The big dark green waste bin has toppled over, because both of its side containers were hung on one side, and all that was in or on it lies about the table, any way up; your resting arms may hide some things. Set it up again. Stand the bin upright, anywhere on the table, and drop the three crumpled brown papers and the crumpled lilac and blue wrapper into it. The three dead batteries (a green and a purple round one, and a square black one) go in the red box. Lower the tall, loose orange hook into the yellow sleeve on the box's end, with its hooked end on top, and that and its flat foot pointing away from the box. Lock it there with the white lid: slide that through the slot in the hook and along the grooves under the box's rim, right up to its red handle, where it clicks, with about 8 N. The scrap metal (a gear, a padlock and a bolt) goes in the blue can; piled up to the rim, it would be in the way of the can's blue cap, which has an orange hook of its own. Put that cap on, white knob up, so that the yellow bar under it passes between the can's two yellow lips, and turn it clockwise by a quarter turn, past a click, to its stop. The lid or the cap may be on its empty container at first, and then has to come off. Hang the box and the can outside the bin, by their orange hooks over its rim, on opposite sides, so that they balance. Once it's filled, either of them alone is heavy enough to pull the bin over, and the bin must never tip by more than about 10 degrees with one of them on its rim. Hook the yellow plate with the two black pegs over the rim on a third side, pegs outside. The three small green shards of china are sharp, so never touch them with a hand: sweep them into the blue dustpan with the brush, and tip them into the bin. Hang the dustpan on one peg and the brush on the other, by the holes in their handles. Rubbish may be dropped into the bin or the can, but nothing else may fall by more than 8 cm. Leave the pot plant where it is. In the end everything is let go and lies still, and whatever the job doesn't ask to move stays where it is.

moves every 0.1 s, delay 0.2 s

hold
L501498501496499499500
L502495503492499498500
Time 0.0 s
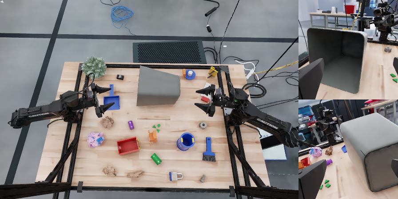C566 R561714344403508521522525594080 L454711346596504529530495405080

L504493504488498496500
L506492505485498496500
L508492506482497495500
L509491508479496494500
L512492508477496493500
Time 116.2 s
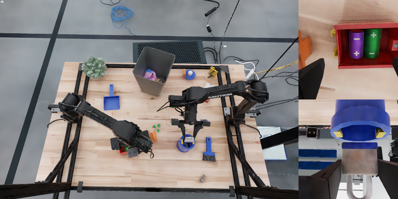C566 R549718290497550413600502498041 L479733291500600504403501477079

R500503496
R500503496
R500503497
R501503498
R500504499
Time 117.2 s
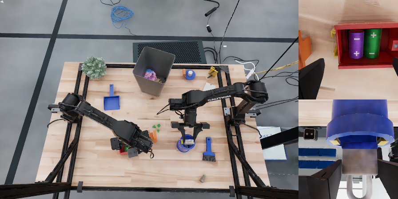C566 R550722288498549413600502498041 L479733291500600504403501477079

R500505499
R500503500
hold
hold
hold
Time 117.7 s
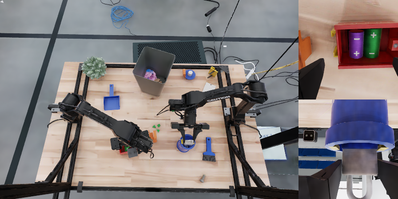C566 R550723287498549413600502498041 L479733291500600504403501477079

R500500500500501500514
R499500500500500500510
R500500500500500500509
hold
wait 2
R500481509500500500519
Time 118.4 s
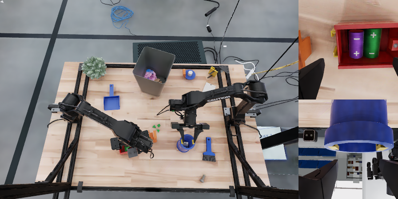C566 R550723287497548412600502498051 L479733291500600504403501477079

R501462517500500500519
R502451514499500504523
R503450506497500508513
R501448501496500511507
R502448500495500511500
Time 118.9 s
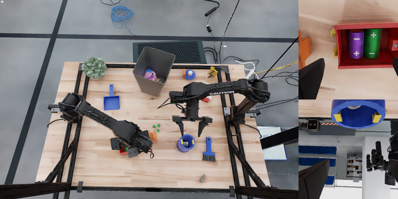C566 R550709292496547412600505498076 L479733291500600504403501477079

R502448500495500512500
R502448499495500512500
R501468499497499507500
R500489500
hold
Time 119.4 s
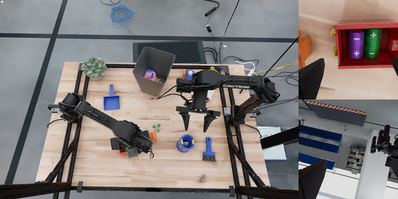C566 R550684292487538409597525496079 L479733291500600504403501477079

hold
hold
hold
R501503498501499501500
R502510493505495504500
R503519485509488508500
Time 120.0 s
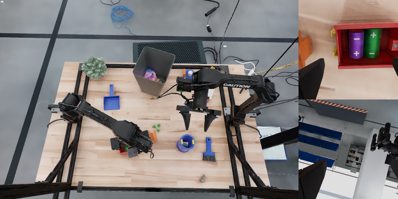C566 R550682292487538408597526497079 L479733291500600504403501477079

R505528479514481512500
R507536474517475516500
R509541470519470520500
R511546467520465523500
R513548466520460525500
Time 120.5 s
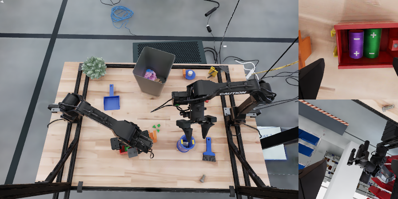C566 R553695283505556417586540532079 L479733291500600504403501477079

R515549466519456526500
R516549466518453527500
R517546466517451528500
R517543468516451527500
R517538469514452525500
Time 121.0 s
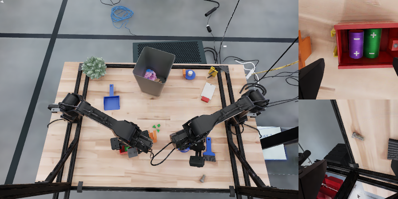C566 R560719266524585454516544588079 L479733291500600504403501477079

R517533471513454523500
R516528473511458520500
R514523476510463517500
R512517480508470514500
R510511485506478510500
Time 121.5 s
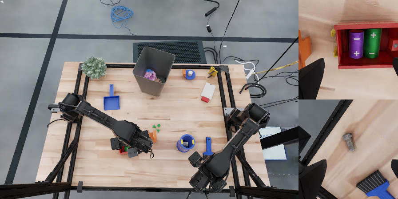C566 R569737252511599490433514573079 L479733291500600504403501477079

R505507492503487506500
R502504497501495503500
hold
hold
hold
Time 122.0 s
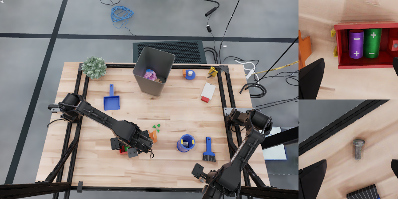C566 R572741247500600498415501552079 L479733291500600504403501477079

hold
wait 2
R498503501501502499460
R496508502501503499460
R497512501500502499470
R499514500500501499490
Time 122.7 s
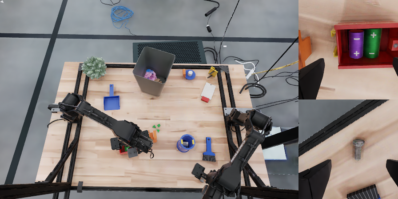C566 R572742247500600499415501553058 L479733291500600504403501477079

R501512499
R500512500
R500513500
R500515500
R500511500
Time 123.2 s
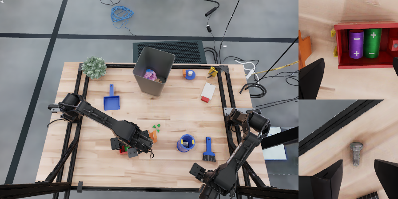C566 R571748247501600499416501555038 L479733291500600504403501477079

R500510500
R501511499
R500512500
R500509500
R500506500
